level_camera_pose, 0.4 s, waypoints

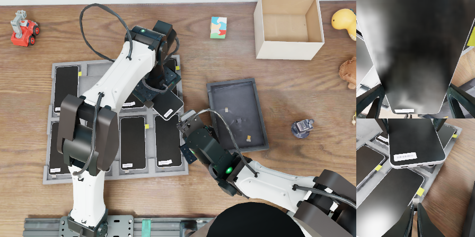R 10 815 246, -42 62 66, 83 -2 56, 7. L -66 793 345, 6 99 -9, 70 2 71, 76. Camera 885, -2 94 33, 100 2 0
R503704312458562566583498556007 L483698336506599491570502571076

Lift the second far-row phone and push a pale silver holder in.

R499698315454557568583500556000 L484698337507599492570501571060
